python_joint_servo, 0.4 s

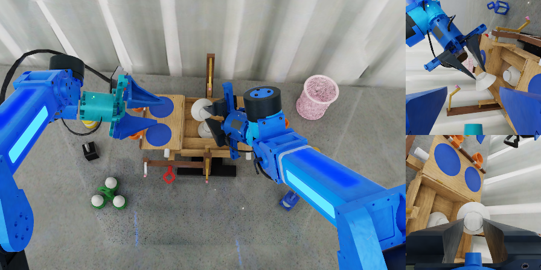R joints 19 121 72 12 -24 95, 497 -11 159, 57 59 -57, 62 13 77, 27. L joints 3 134 104 -51 70 -16, 472 100 210, 9 -94 -33, -16 31 -94, 69. Camera 145 4 802, 42 0 -91, 1 -100 1
right.servo_j([0.337, 2.112, 1.265, 0.209, -0.410, 1.650])
right.gripper.move(0.027)
left.servo_j([0.049, 2.343, 1.817, -0.882, 1.224, -0.286])
left.gripper.move(0.069)

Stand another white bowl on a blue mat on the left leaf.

right.servo_j([0.274, 2.139, 1.226, 0.457, -0.692, 1.169])
right.gripper.move(0.000)
left.servo_j([0.047, 2.351, 1.821, -0.892, 1.230, -0.281])
